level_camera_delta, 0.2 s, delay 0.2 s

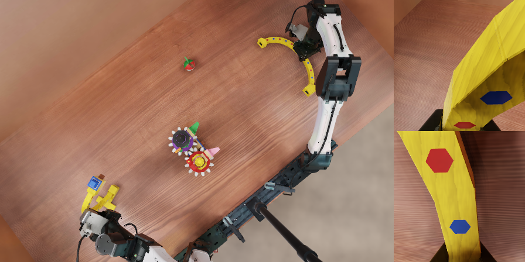R 406 1249 402, 0 96 -27, 85 14 50, 16. L -348 1094 -166, -79 44 42, 51 8 86, 17. Camera 1273, 0 100 9, 100 0 0

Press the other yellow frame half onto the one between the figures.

R461447485524491490484 L562460533502510504483
